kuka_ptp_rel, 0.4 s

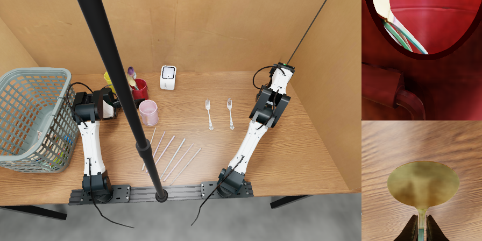R joints -33 144 135 -93 2 -14, 359 -491 77, -21 8 -97, -33 -95 -1, 7. L joints 5 145 76 52 59 16, 541 156 31, 57 -81 -15, -82 -58 2, 89. Camera -181 -49 852, 55 -3 -84, -4 -100 1

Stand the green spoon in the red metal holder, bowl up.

R: PTP_REL {A1 -0.12, A2 0.41, A3 0.67, A4 -0.39, A5 -0.20, A6 -0.16}
R: GRIP(0.0)
L: GRIP(84.0)
